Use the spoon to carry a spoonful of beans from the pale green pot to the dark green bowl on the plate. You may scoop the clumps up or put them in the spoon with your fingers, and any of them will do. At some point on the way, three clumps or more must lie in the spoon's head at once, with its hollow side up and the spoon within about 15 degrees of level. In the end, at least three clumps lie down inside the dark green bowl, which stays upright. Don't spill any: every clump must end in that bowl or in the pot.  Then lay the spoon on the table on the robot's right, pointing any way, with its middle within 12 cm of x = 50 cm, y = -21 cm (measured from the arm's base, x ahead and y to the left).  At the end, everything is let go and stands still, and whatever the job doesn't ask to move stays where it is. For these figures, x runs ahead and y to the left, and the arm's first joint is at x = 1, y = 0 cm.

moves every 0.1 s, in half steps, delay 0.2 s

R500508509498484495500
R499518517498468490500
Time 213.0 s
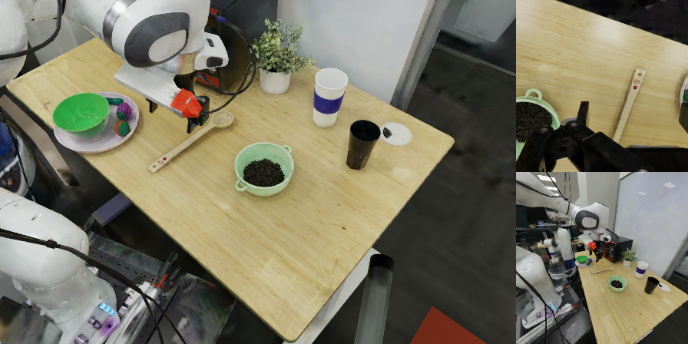C552 R452655403477597504413478544088e397561307

R502526525496456485500
R506530531495450482500
R509532534494446480500
R511532535494444480500
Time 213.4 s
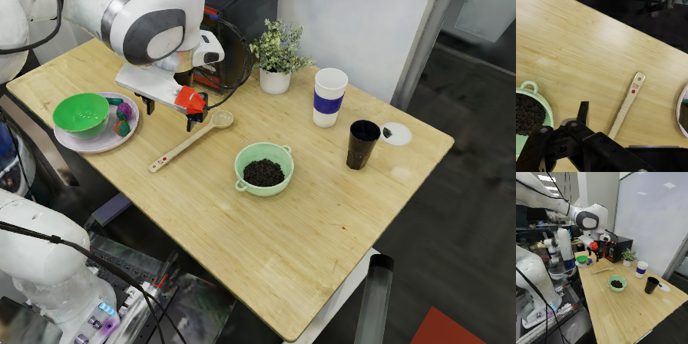C552 R451657404481598499406482529088e398560308

R514530537495444481500
R514530537495444481500
R516528538495444481500
R514528537495444481500
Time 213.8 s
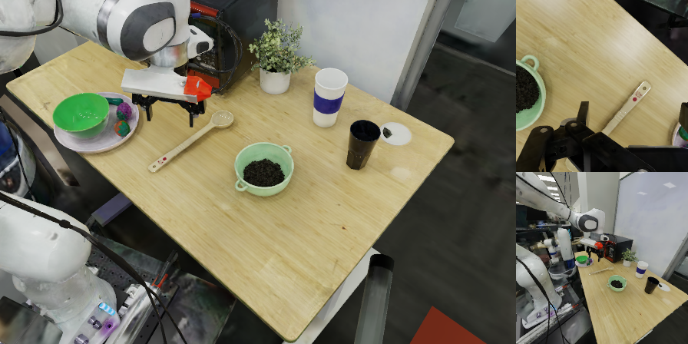C552 R451662408491599492400491503088e401559313

R514528539495444481500
R512530538495444481500
R512530538495444481500
R510532537495444481500
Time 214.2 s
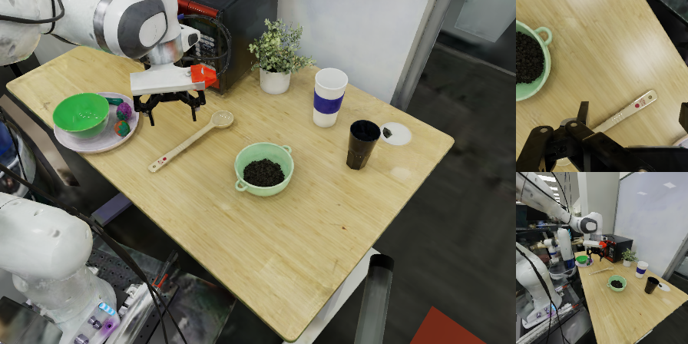C552 R451666413502599489403500476088e402558318

R508532536497444481500
R508532536497444481500
R507532534497444481500
R506532536497444481500
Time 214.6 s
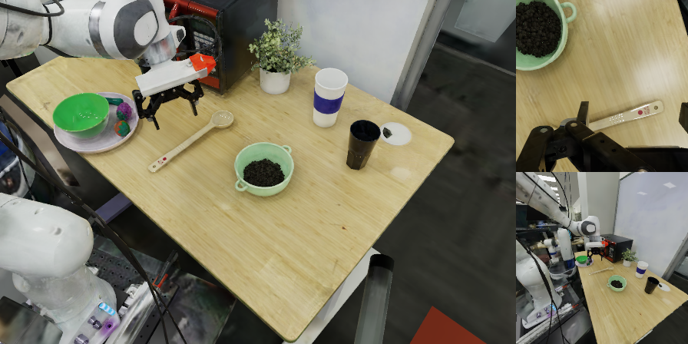C552 R452671418514598488413507451088e403558322

R506532536497444481500
R505532537496444483500
R504532537496444483500
R504532537496444483500
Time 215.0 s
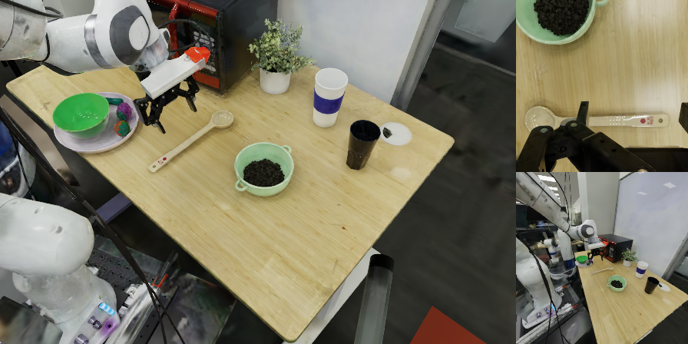C552 R452676422527596492433513427088e404558326

R504532537496444483500
R501534538496444483500
R501534538496444483500
R499534537496444483500
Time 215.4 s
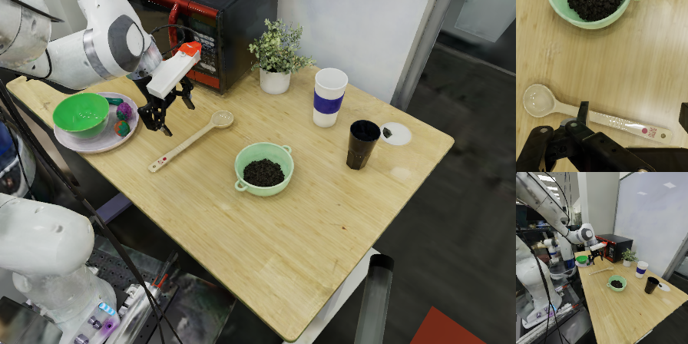C552 R453680426535593497454515413088e404558329

R499534537496444483500
R499534537496444483500
R501534538496444485500
R501534538496444485500
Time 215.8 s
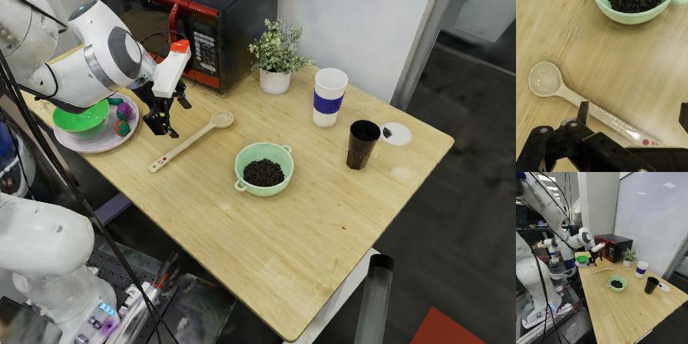C552 R453685432544589507484516403088e405558334

R503534538496444485500
R501534538496444485500
R499536537495444487500
R499536537495446487500
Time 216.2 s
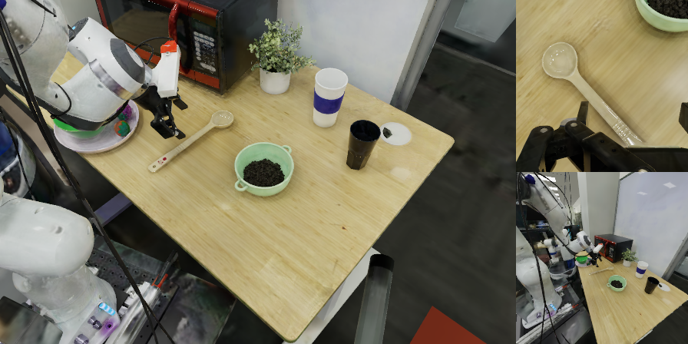C552 R453690436549586518513513402088e406558339

R500536539495446487500
R500534544498448486500
R502534545499452488500
R501532542498458490500
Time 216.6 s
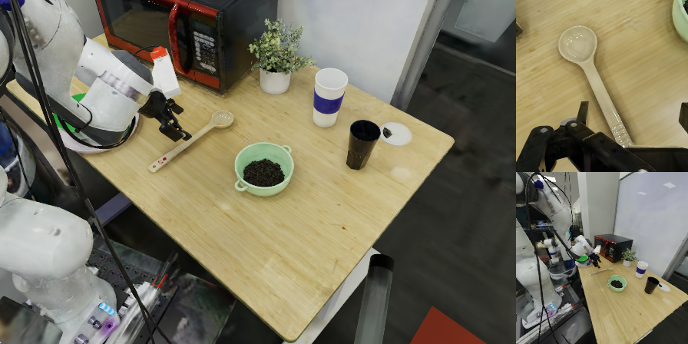C552 R452694439550583527538507408088e408559344

R502528540499464493500
R501520533501476498500
R500516529501480498500
R501514527501480498500
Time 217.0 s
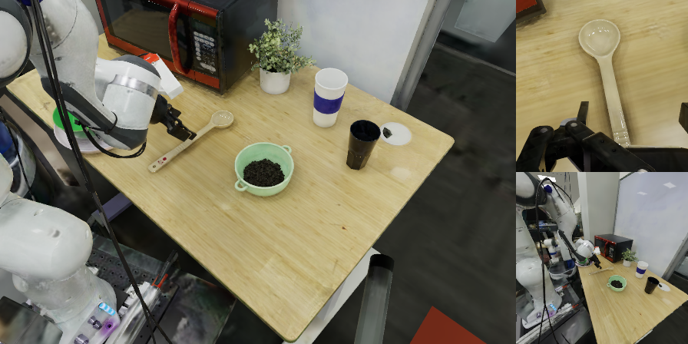C552 R452698443549580535556502417088e410561350

R501514527501478498500
R501516527501476498500
R502516525500480500500
R502512521501486503500
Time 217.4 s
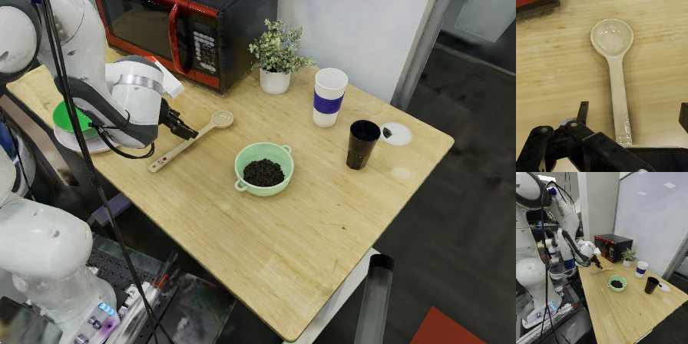C552 R452700445548579539564499424088e411562353

R502508516501494503500
R501504513
R501500513
R501500513
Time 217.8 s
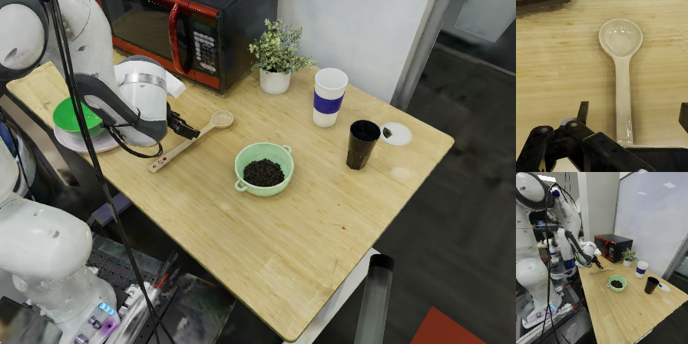C552 R452701446546578541568498427088e412563355

R500500511
R499502506
hold
hold
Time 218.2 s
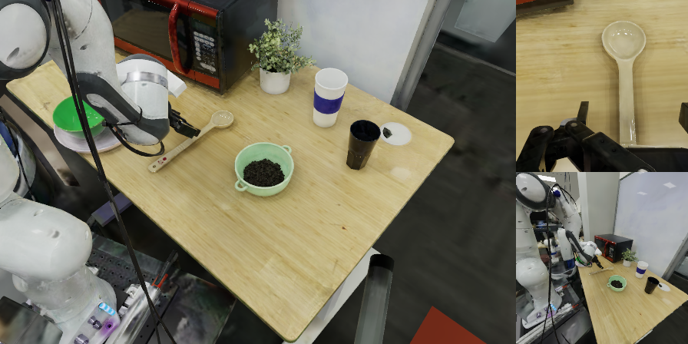C552 R452701447545579542568499427088e412563356

hold
hold
hold
R512520507500498500480
R520538513500498500480
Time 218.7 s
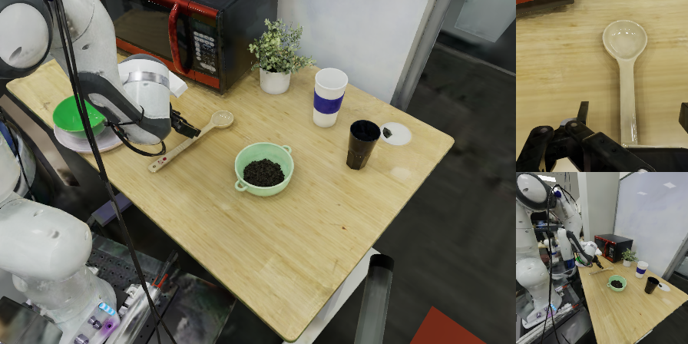C552 R452702447545579542568500427088e413563357

R526548516500498500483
R524554519499500502474
R519548521499500502481
R516540522499500502483
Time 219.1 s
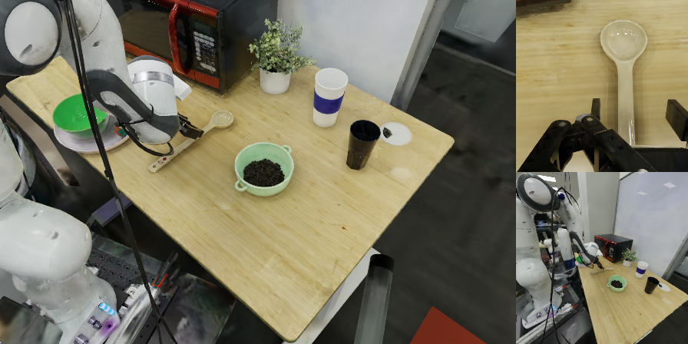C552 R456706448545578543569500428066e415565361

R513532521500500500494
R508520517
R507516514500500500493
R508514512500500500493
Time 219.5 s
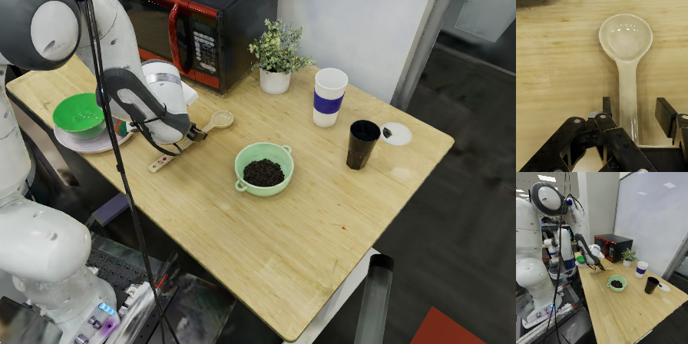C552 R458712450544579542569500428048e417569367

R509514510501500498495
R509514510
R507512510
R507510510
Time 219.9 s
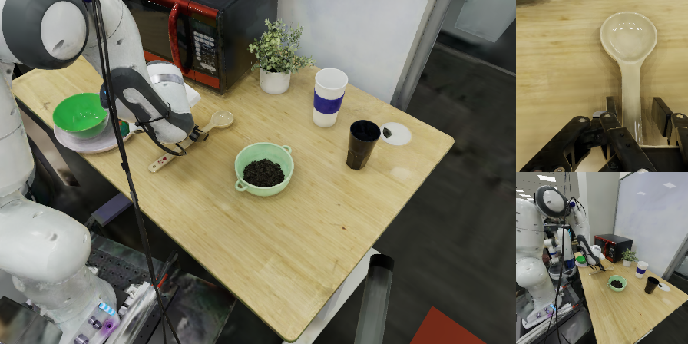C552 R458714451544579542569500428042e418570369

R506506507501500498493
R506502507501500498493
R505498504501500498495
R505496504
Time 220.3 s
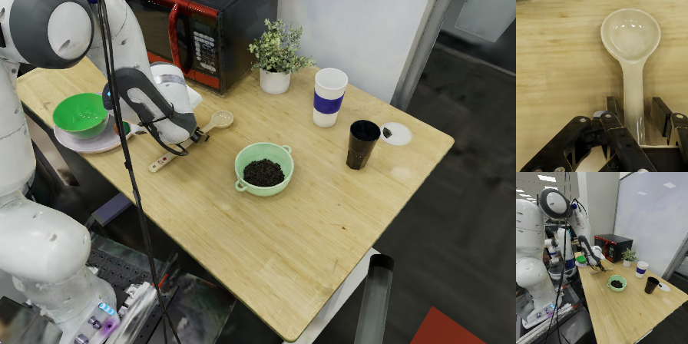C552 R459716452544580542569500428035e419571370

R503496503
R503496503
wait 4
R500500500501500498493
R500500500501500498493
R500500500501500498495
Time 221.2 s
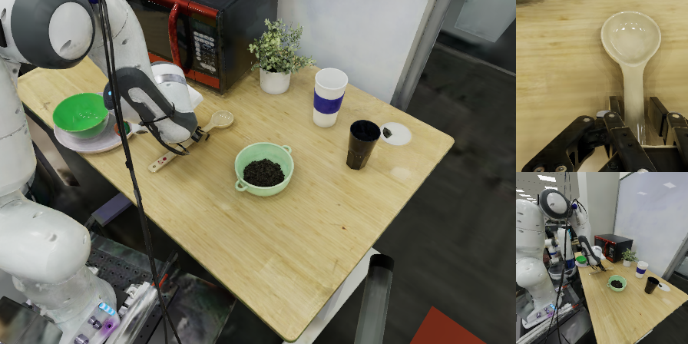C552 R459715452544579542569500428034e419571371

R503500499
hold
hold
hold
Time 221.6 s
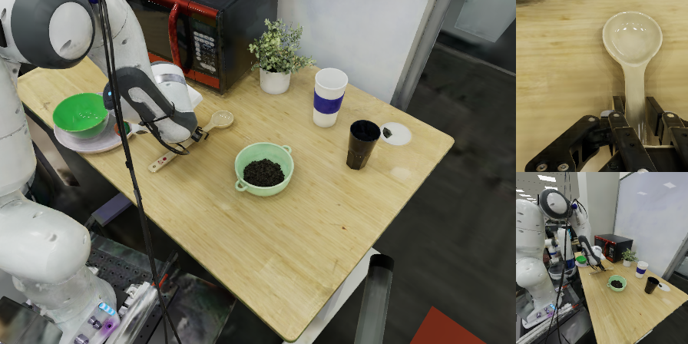C552 R459715453544579543569500428029e419571371

hold
hold
hold
R499500497500500500471
R499500497500500500471
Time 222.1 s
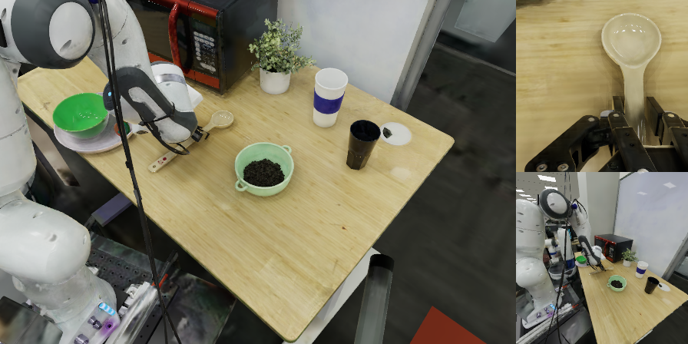C552 R459715453544579543569500428029e419571371

R499500497500500500474
R499500497500500500481
R499500497500500500481
R499500497500500500481
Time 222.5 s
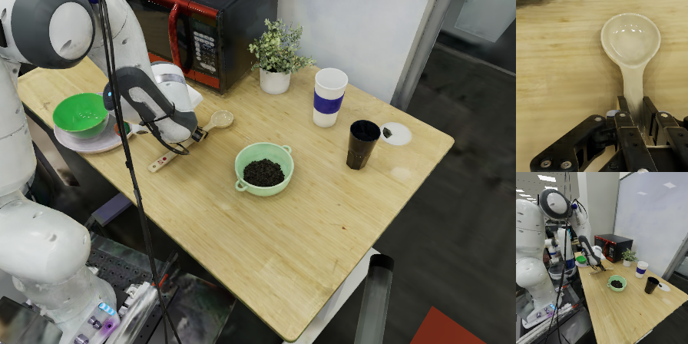C552 R459715453545579543569500428019e419571371

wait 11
R494484504497510503490
R487470510495520507490
R481450518492530508490
R484448517493524506490
R486430522495530507490
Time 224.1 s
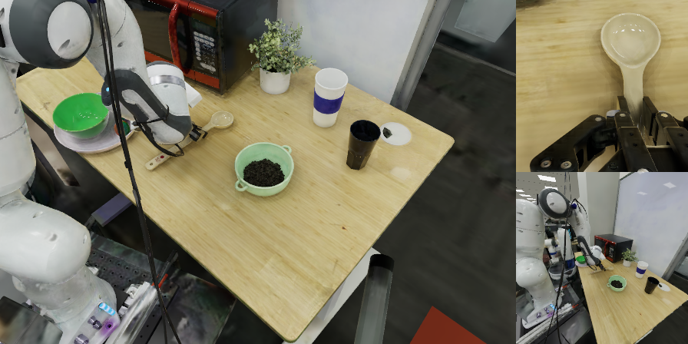C552 R458714453546581537562501422019e418570370

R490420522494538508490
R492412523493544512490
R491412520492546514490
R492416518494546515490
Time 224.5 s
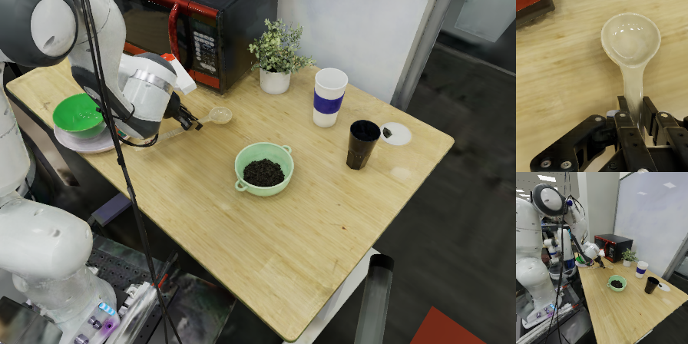C552 R456706456548584524545500411019e414568366

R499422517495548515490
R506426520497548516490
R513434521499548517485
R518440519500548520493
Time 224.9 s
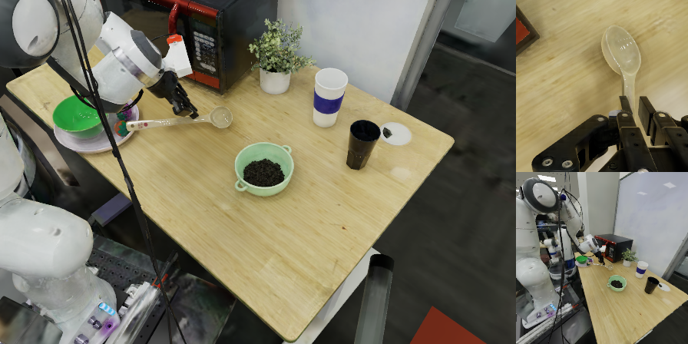C552 R455696455546588508519499402007e411565362

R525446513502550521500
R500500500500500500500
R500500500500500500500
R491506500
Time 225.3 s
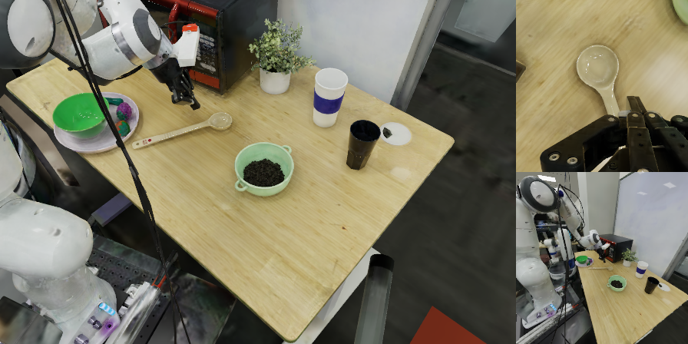C552 R458691453542591497498498400000e411564360

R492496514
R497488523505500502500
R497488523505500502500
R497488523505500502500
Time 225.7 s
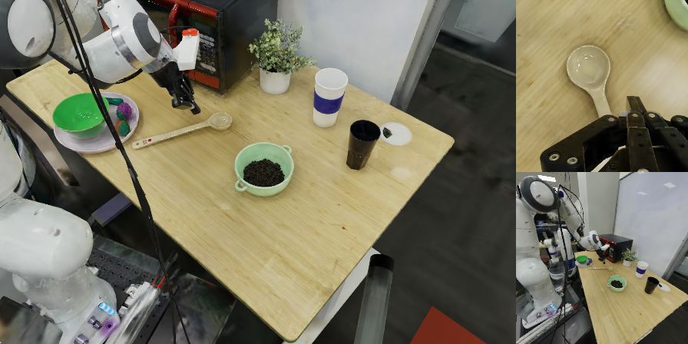C552 R458693451543590496499496400000e411564360

R477498527508490497540
R457508533510482491540
R448522534512472483540
R445536526512464479536
R458546521512460479526
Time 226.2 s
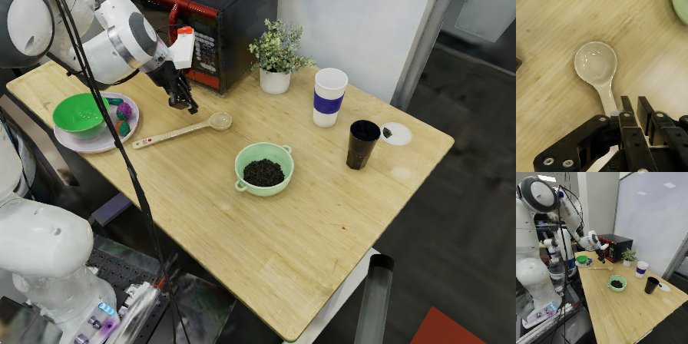C552 R454693455547588501505499400022e410564361

R470550518512460479517
R491560520510466483507
R505564519507472488500
R509554519505482493500
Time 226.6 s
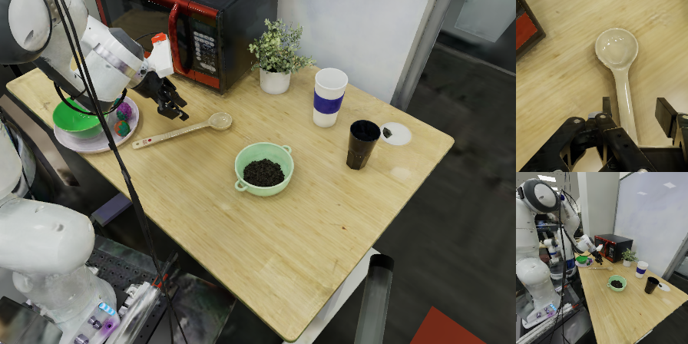C552 R448699456557581516524502403049e409565363

R513552521503488499500
R514544524502494501500
R514538528504496502500
R515536531
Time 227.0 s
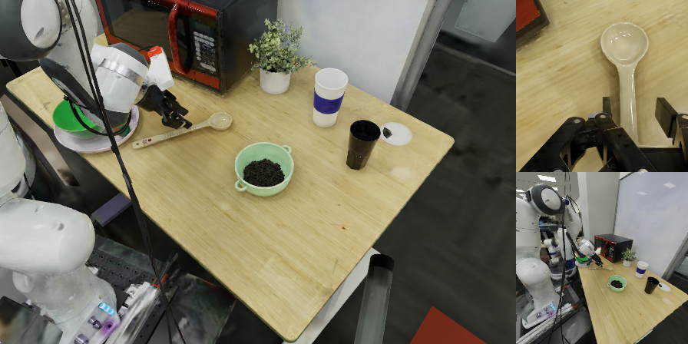C552 R450707456558579520531501405049e410568368

R511528529
R510526526503496503495
R510524526501496503495
R511526525
